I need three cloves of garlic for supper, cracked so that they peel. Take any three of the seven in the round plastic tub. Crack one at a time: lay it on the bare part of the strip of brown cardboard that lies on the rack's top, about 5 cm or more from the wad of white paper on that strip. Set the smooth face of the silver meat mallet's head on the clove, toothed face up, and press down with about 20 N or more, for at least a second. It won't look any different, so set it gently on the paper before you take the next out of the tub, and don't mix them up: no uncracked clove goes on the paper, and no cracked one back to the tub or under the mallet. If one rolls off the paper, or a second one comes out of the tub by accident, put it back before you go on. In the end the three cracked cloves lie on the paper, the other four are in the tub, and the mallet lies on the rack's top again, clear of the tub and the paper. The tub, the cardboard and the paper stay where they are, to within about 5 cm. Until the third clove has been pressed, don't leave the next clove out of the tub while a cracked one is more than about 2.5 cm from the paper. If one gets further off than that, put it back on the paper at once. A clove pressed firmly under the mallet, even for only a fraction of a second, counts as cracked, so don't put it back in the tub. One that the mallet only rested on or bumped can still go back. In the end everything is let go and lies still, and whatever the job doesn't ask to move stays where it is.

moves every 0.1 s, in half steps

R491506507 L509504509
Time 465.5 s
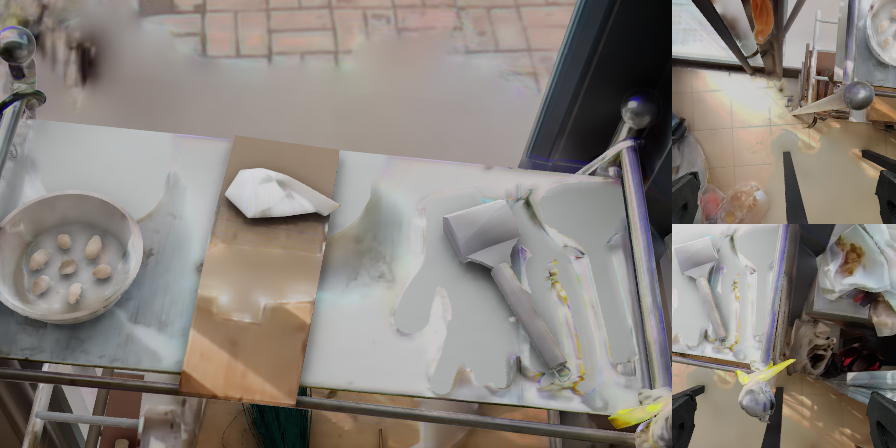C556 R588629324494586551599501510090 L415633313500590544600499503090

R482512515500496500500 L517508518500502500500
R461530534500492500500 L538520539500504500460
R441546552502488500500 L555530556500506498460
R417566578502482502500 L580544585500506498460
R402574598504482501500 L593548603502506500469
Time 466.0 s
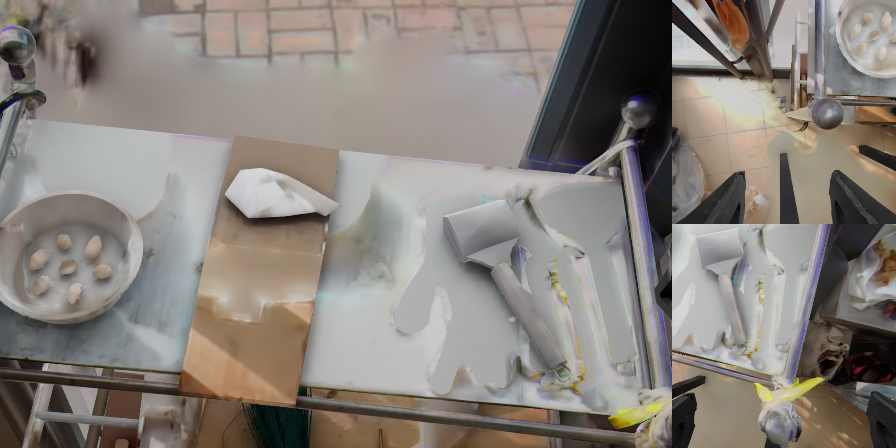C556 R576638331488587547598502522090 L427638322504591542600498495035

R392578614509480503500 L604552620504506499478
R385578621510480502500 L606552625504504499493
R391582620512482502500 L605548629506502499500
R395582621515484504500 L608536635512504498500
R425584607513490504500 L608534633512504498500
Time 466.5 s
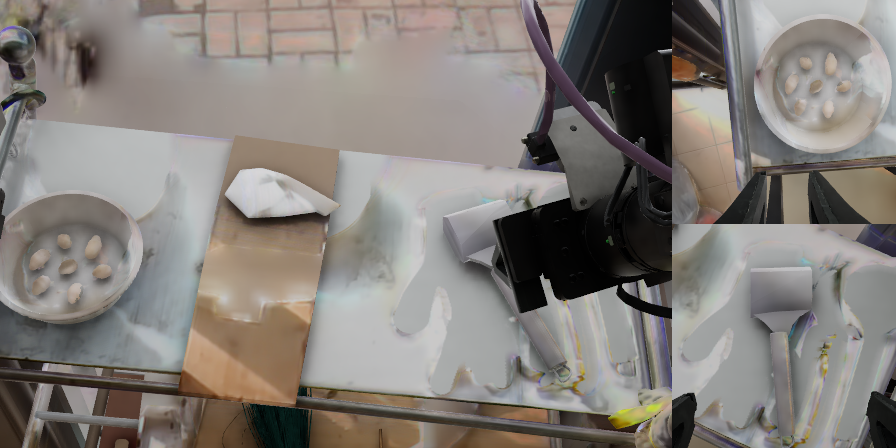C556 R554657350480588544593502538090 L450653344508592538599498485021

R450580595513496504500 L605540627510504498500
R473558571512500502500 L574558598500502502500
R480538554510502502500 L545572566492500503500
R485516533510502502500 L515562534491496505500
R489506520507502503500 L503542520493496505500
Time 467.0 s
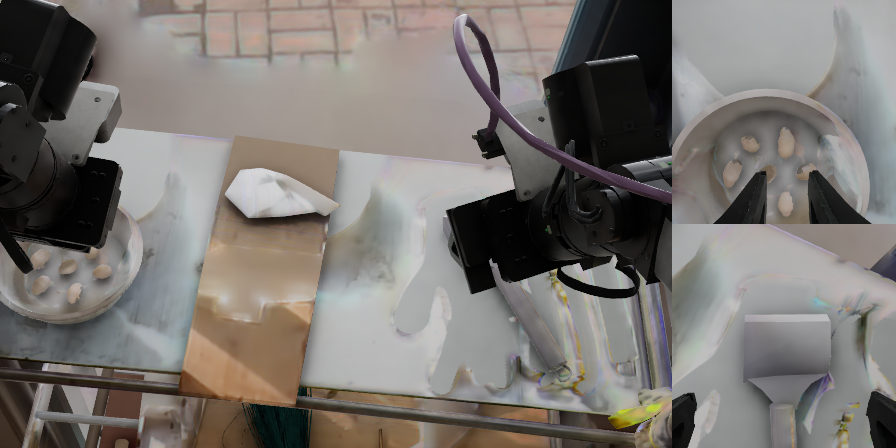C556 R550668360479586547592501539090 L463668358508594533598498481021

R494504511 L502512514
R495504507 L500496514
R495506505 L500492512
R495506505 L500494510
R494506503 L499498508
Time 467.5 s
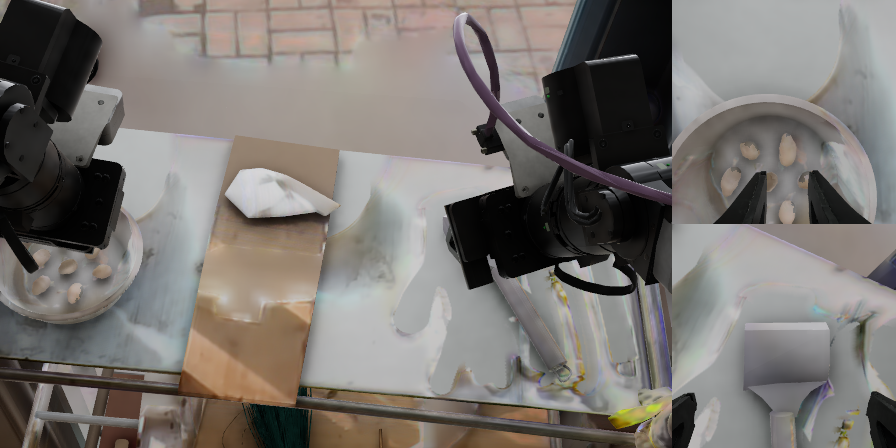C556 R550668361479585548592502538090 L463669359507594533598499481021

R496506503 L499496508
R498504500 L499498506
hold
hold
hold
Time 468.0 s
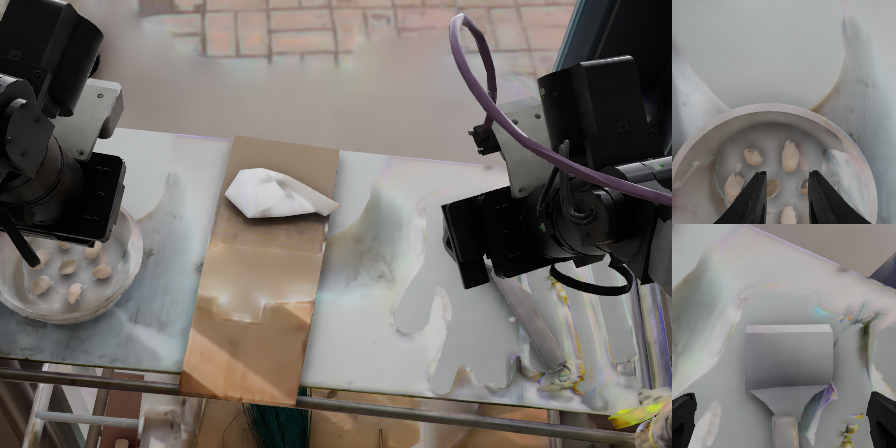C556 R549668362478585548592502538090 L463669361506594534598499483021

hold
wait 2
R497500509504500499500 L502508500498500500500
R495500519508500501500 L504516499496500501500
R490510540510502502500 L504536501490500502500
R486520555513502504500 L506550499486500504500
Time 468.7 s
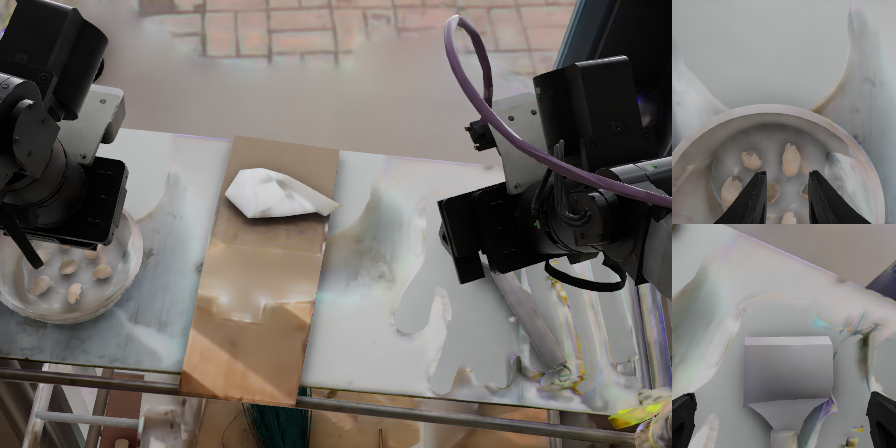C556 R549670364478584550593501538090 L463672361505595531599500483021

R489532544507502503489 L506552499486500504500
R492532530502502502489 L503544495488500504500
R497522517500502500493 L503528495492500501500
R498520510 L503518495494502501500
R499520506498500498500 L504510497
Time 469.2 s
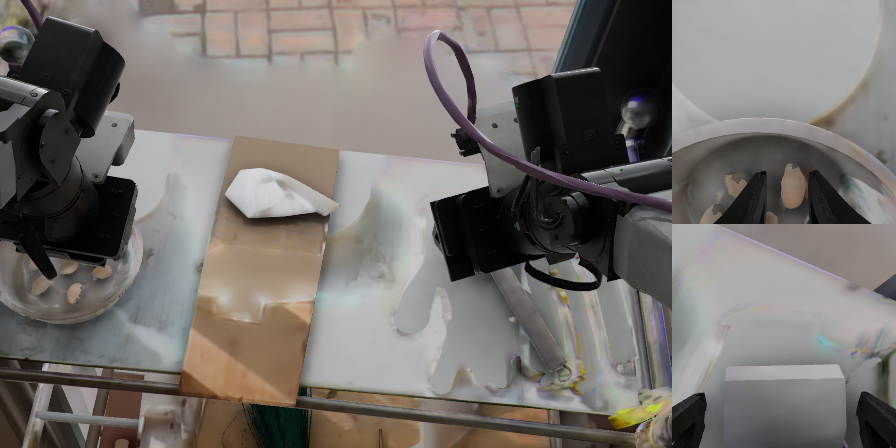C556 R548677368479584550593501537079 L463680361503597525599501483021

R500522502 L504506497
R500516502 L503504495
R500508502 L503502495
L503502495
L503504495
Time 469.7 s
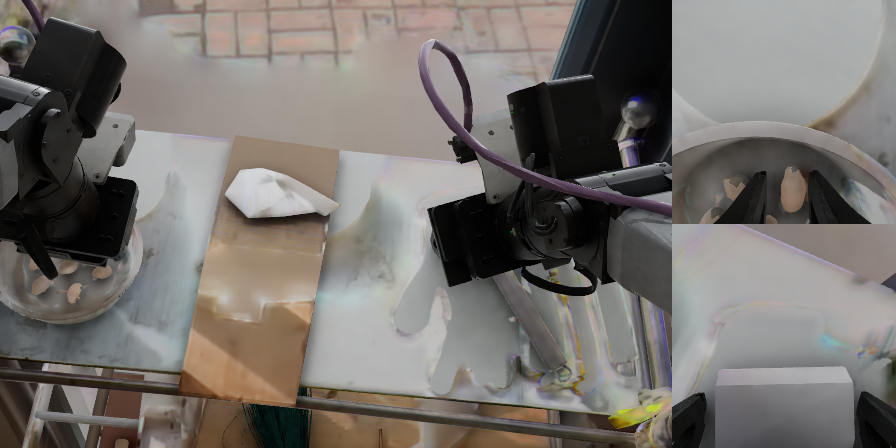C556 R548679368479585549593501537079 L463680361503597524599501483021

L503502495
L504502497
L504502497
L504502497
L502502498
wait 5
R500498500498500500461 L500502498500500500487
R500498500498500500461 L500502498500500500487
R500498500498500500480 L500502498500500500494
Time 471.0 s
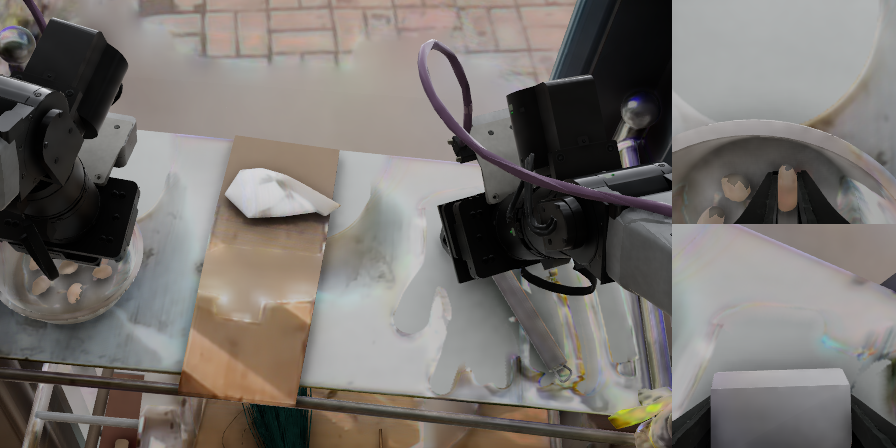C556 R548680368480585549593501537060 L463680361503597524599501483009

R500498500498500500481
R500498500498500500481
R500498500498500500481
R500488500502500502490 L500490498502500500500
R502476498504500501490 L500476498506500499500
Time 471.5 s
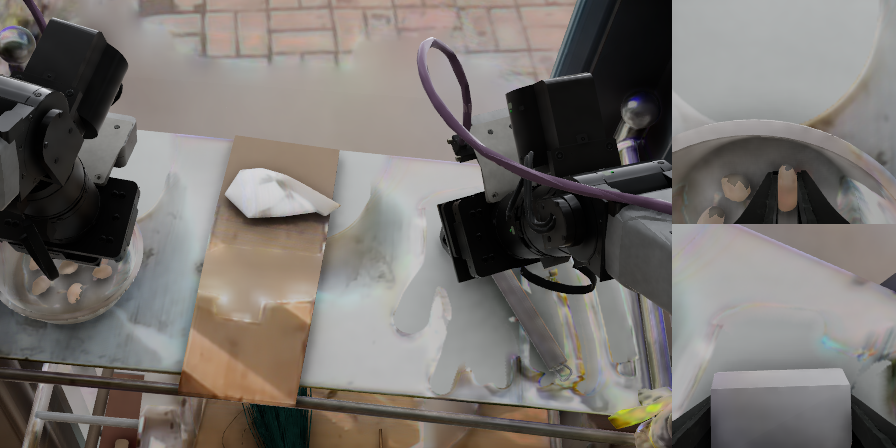C556 R548680368480585549593501537060 L463680361503597524599501483009

R502444498513500504490 L499440496514500496500
R503412495521500505490 L499404494523500492500
R505362495530508508490 L520360487535504489500
R504314499540516512490 L542324485546510485500
R505324509528542510490 L597356473544522483500
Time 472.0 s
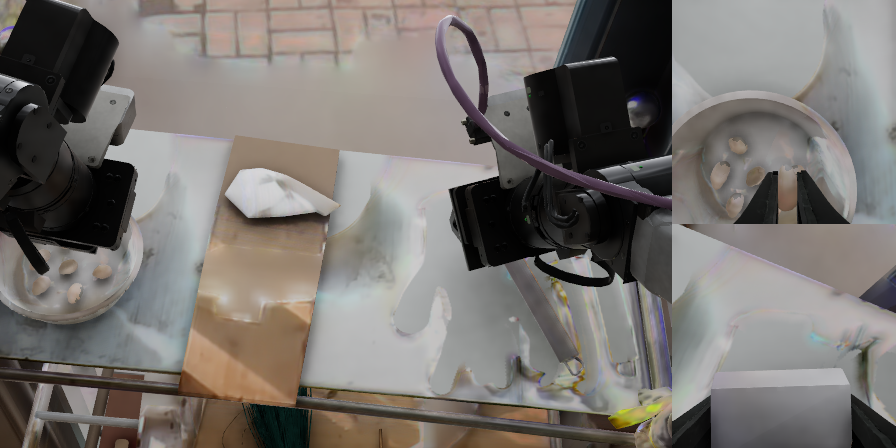C556 R548670367480583553594501535060 L465668358507594533598499481009

R507348521511566508490 L640408462536532484500
R510394527497578507490 L663472456525536490500
R521444517483582505490 L666508460517534493500
R531492503472578500490 L613540485508522499500
R536506494469574499490 L566572510499508504500
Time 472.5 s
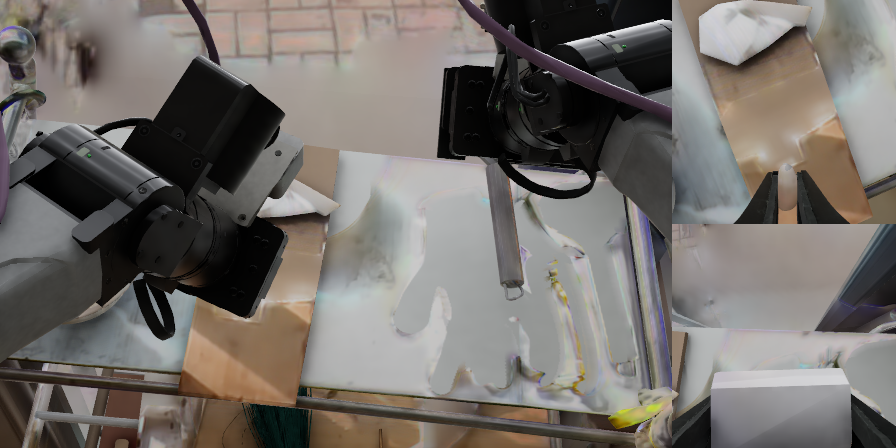C556 R547650374500583556600504495060 L498662345523589539588498453009

R531508489477556497490 L520582527493498509500
R526508486485540496490 L500572528493494509500
R522502482493524495490 L498538525501494504500
R517492489499516496490 L498512525504494501500
R510482498506510497490 L498498525508494499500
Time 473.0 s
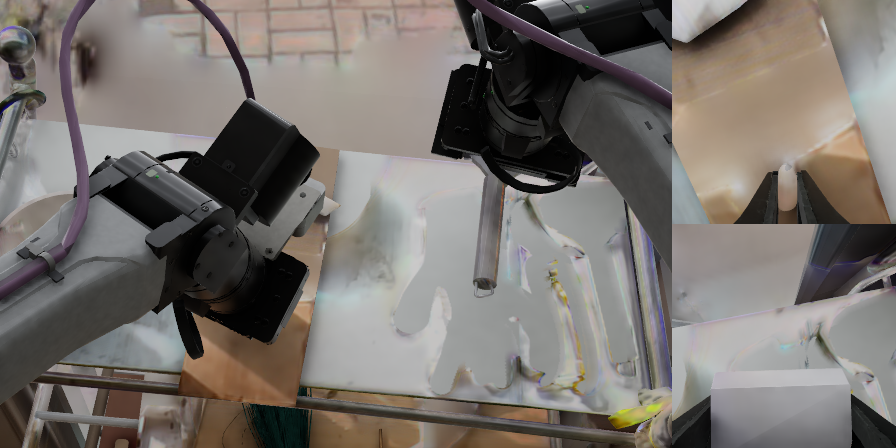C556 R550655372511589544597500476060 L500676346518593532588499453009

R507476503508506497490 L495498523506494499500
R505476505510506496490 L495494523508494499500
R505478507510504498490 L495492521508494499500
R505482505508504499490 L495492521508494499500
R503484506508502499490 L495492521506494499500
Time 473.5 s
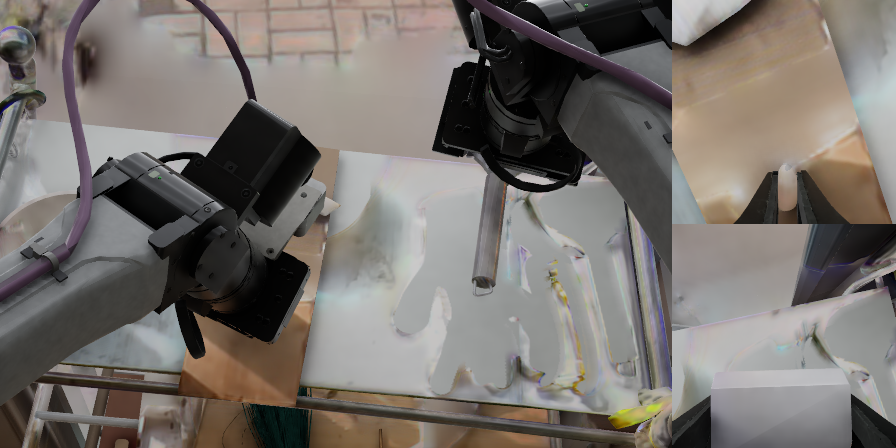C556 R550654372513588545597499474060 L500676347518593533588500453009

R503484504506502501490 L495492517506494499500
R501486504 L496494515504496499500
R500486502 L500492510
R500488500 L503494506
R500488500 L503494504
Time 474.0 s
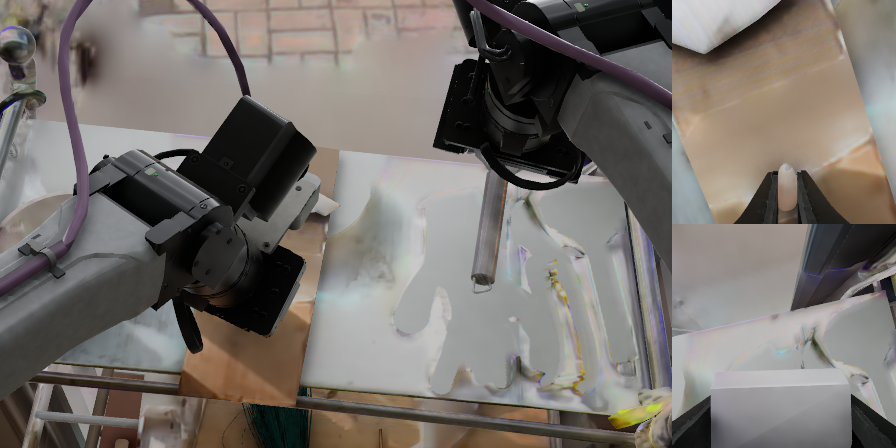C556 R550653373514588546596499473060 L499676348517592535589501455009

R500490500 L503494504
R500490498 L502494502
R500490498
R500490498
R500494498
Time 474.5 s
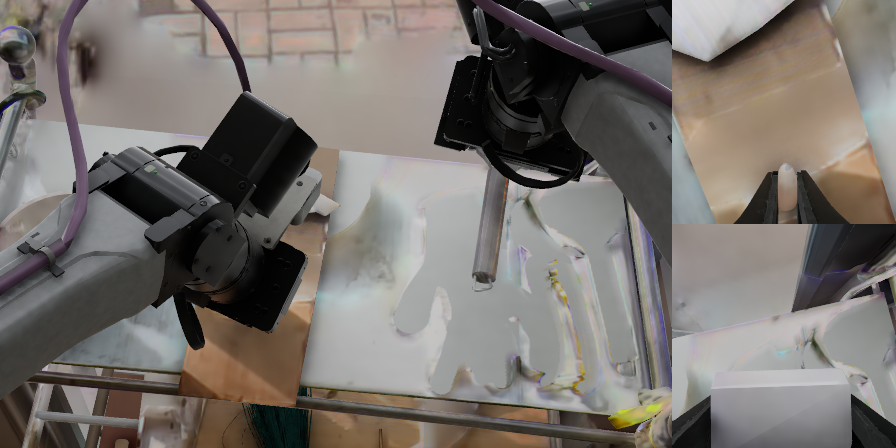C556 R550652373513587547596500473060 L500675349517592535589500455009

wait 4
L500510498
L500518498496500503500
L500518498
L500518498
L500510498498500500523
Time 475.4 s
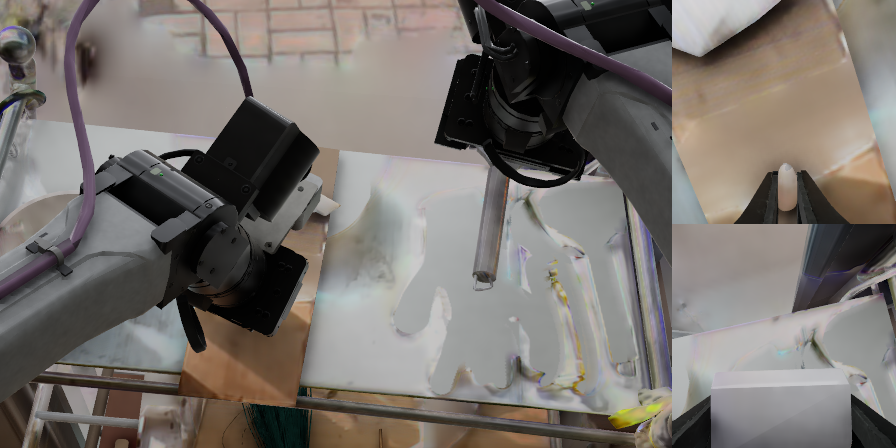C556 R550652373513587547596500473060 L500677349517593534589501455013

L500502498500500500523
L500500498500500500514
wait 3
L500486498502500498500
L499472496505500495500
L497432494513500490500
L495394493520500485500
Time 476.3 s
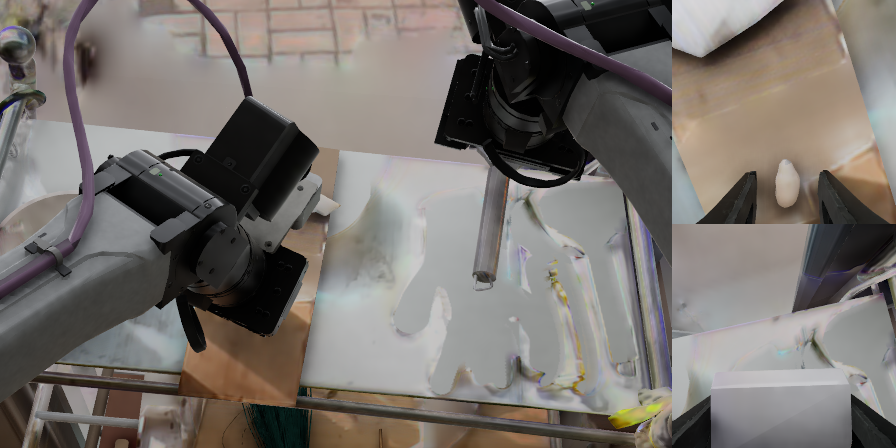C556 R550652373513587547596500473060 L499676349517592535589500455031

L500348486531490465500
L503320481540478447500
L517360479537460427527
L536408482533446410527
L551454488526436395515
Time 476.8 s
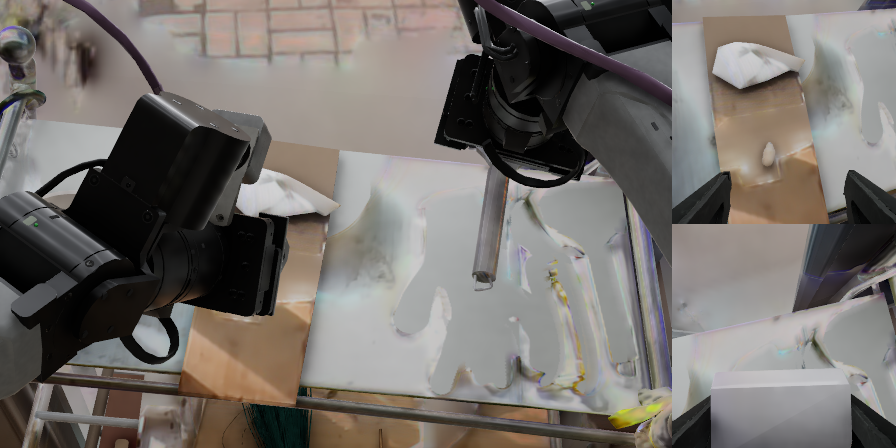C556 R550652373513587547596500473060 L498654344535574558593477473057

L562468492527428385500
L561448501531422376500
L556418506540416368500
L548396509546412363500
L537394506547410359500
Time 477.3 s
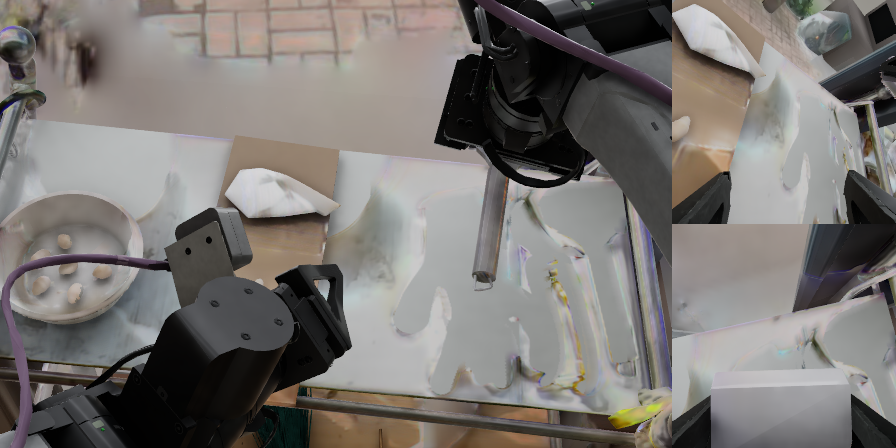C556 R550652373513587547596500473060 L509655339539539583567426504057

L537414506543410362500
L535444503536410369500
L550464512527430399500
L568456524523450424500
L554450524518468449500
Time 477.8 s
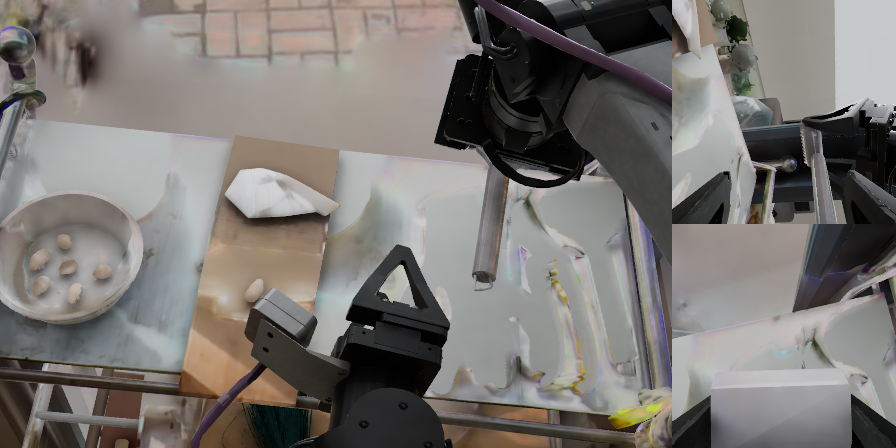C556 R550652373513587547596500473060 L524652340515506599512401504057

L537464519512480470500
L515484506504488485500
L506494501501494494500
L504500497
L506502497
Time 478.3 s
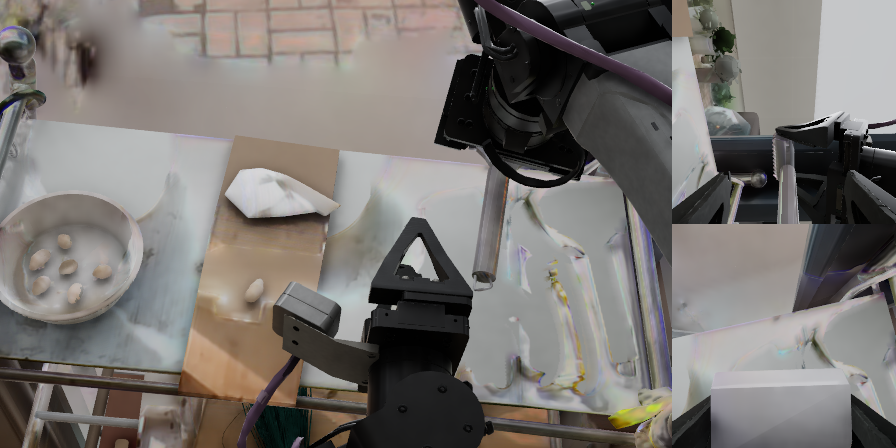C556 R550652373513587547596500473060 L526649343508502600501400502057

L505502495
L508502497
L508502497
L508502497
L504502497
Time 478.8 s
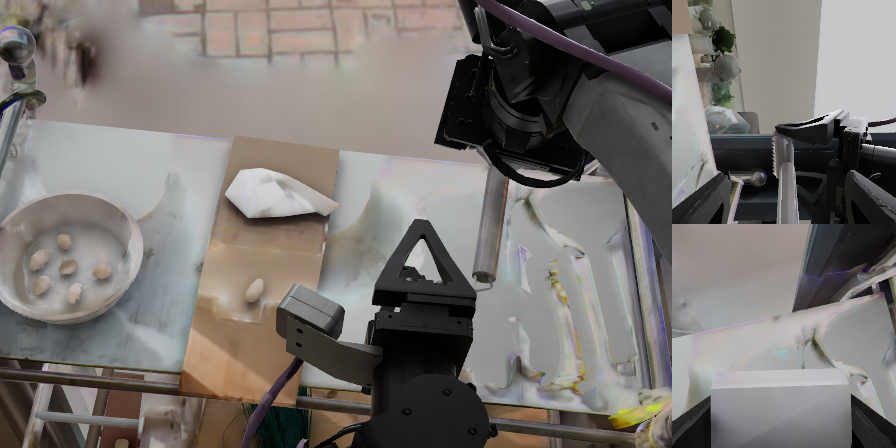C556 R550652373513587547596500473060 L526649342508502600501400501057

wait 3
R490500498500498500490
R479500495500496500490
R453500487500488500490
R430500480500482500490
R415500473500480500490
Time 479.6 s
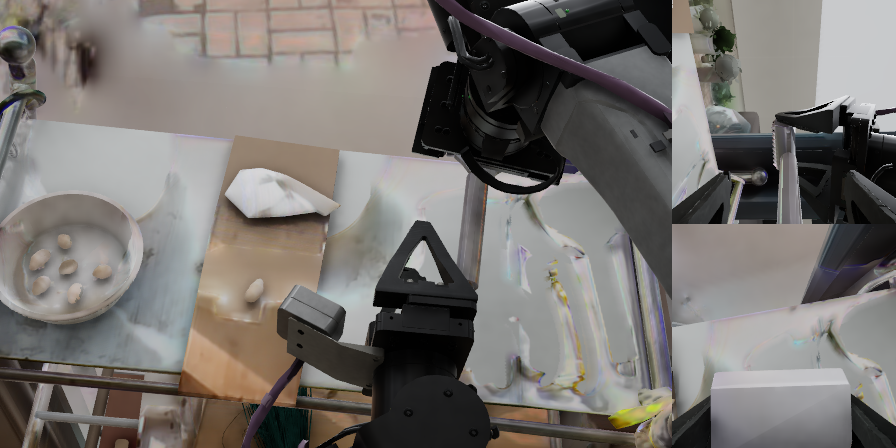C556 R545652371511587547597500477060 L527649342508502600501400502057

R412500469500478500490
R434500476500484500490
R453500483502488500490
R479500493
R492500499
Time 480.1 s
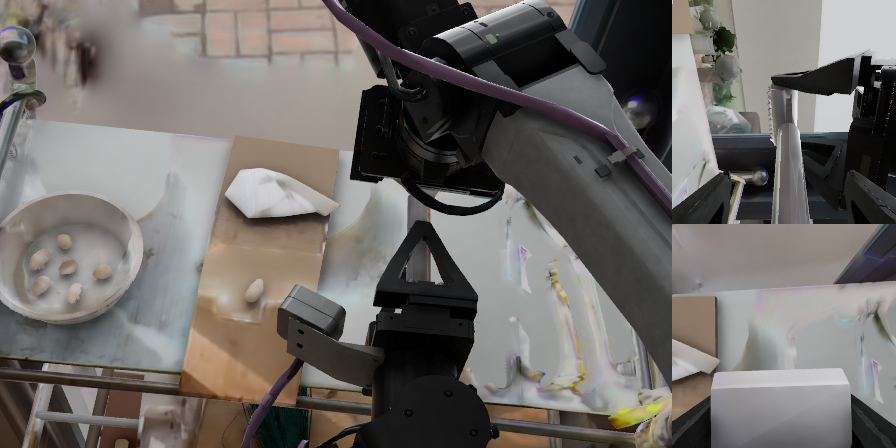C556 R532652366506587548599500489060 L527649342508502600502400502057

hold
hold
L500500500500500500460
L500500500500500500460
L500500500500500500460
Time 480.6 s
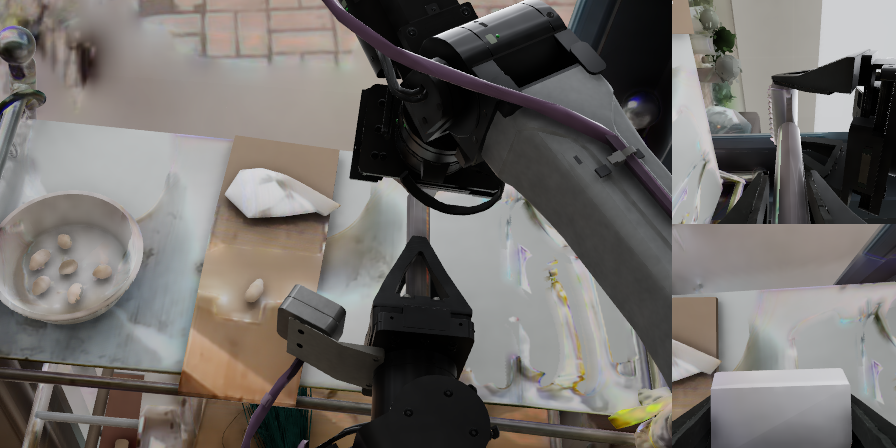C556 R532652367505587548599500489060 L527649342508502600502400502017

L500500500500500500481
L500500500500500500485
L500500500500500500485
L500500500500500500485
hold
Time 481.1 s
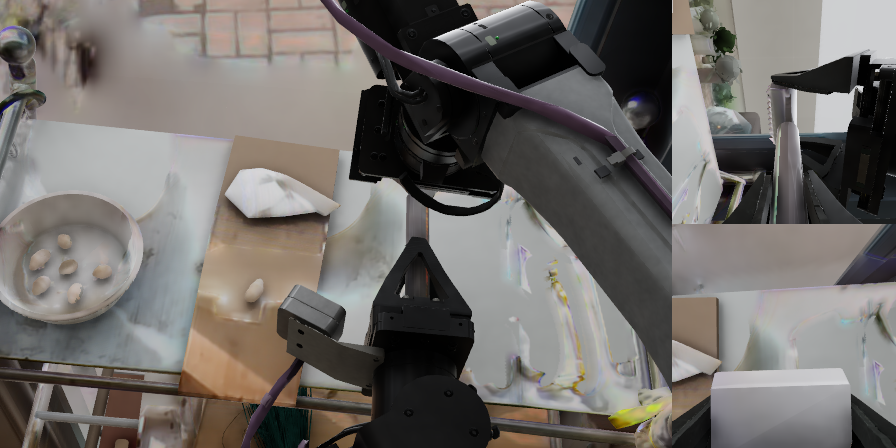C556 R532652367505587549599500489060 L527649342508502600502400502016

hold
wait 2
R500500500500500498531
R500498500500500498531
R502500500500500498524
R504500497 L500490500
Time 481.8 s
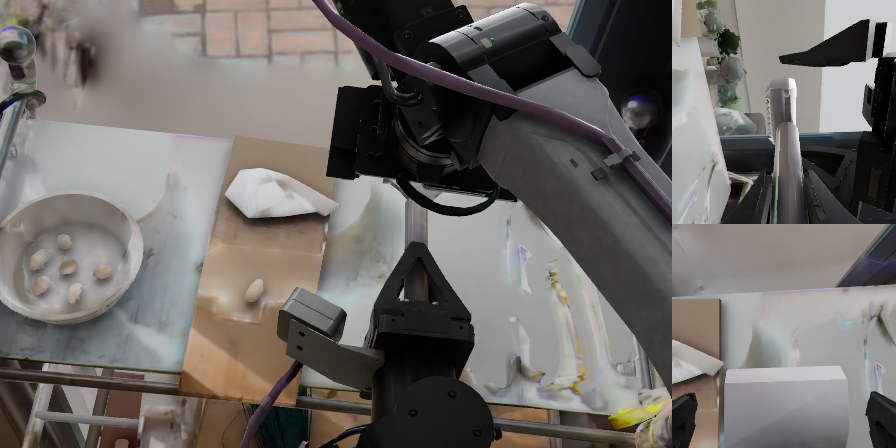C556 R531652367505587550599500489089 L527651342508503600505400503016

R504500499 L500486500503500495490
R504500499 L500486500503500495490
R506492497498500500500 L500486500503500493490
R505486495500500502500 L500486500503500493490
R508464489505498503500 L500488500503500493490
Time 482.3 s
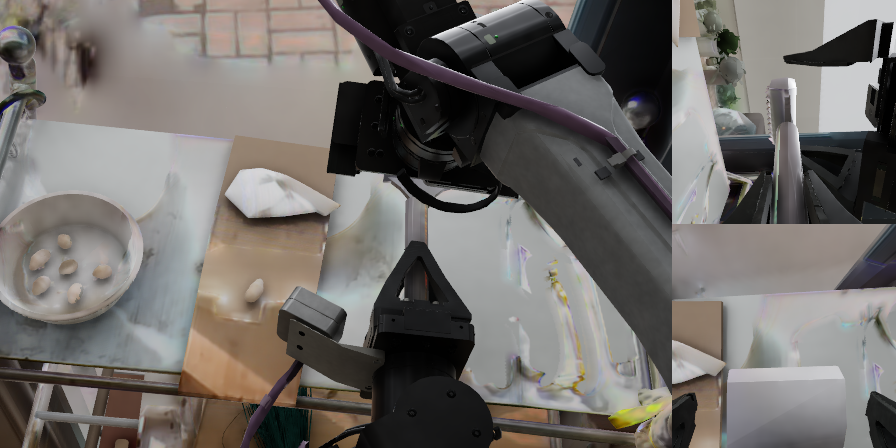C556 R531650367505586550599500489089 L527650342508503600504400503016

R509442482509496507500 L500488500
R508424470509488505500 L500492500
R502420463509478503500 L500494500
R497444466502476500500 L500496500502500514490
R491468471498476498500 L500496500502500528490
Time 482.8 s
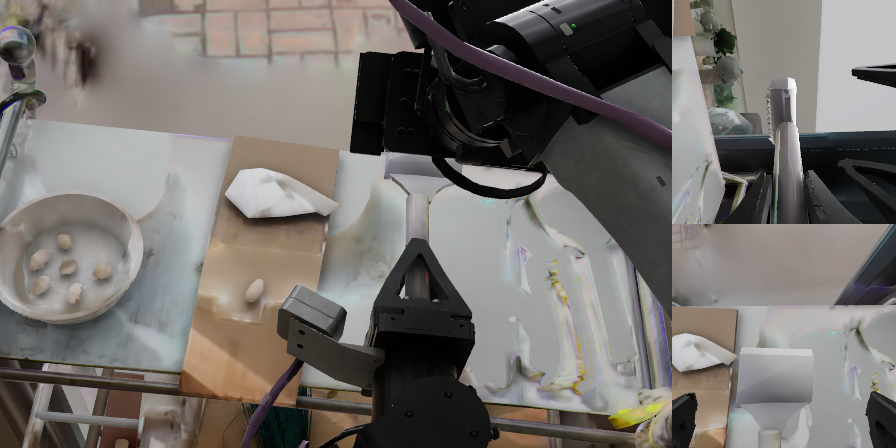C556 R533635363500582558600503496089 L527649342508502600505400501016

R487492480494482499500 L500496500504500566490
R486508486492486499500 L500498500507500598490
R486508490492490501500 L500498500510500644490
R487506492494494503500 L500498500511500678490
R487508494494494503500 L500498500514500706490
